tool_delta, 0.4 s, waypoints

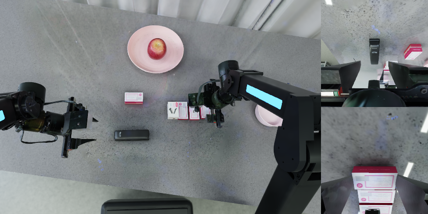R 213 696 239, -18 98 1, 1 1 -100, 65. L -170 613 136, 70 72 2, -2 0 100, 56. Camera 715, 6 94 33, 100 -6 0

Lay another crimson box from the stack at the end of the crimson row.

R497503503499497500498 L500501500500500500501
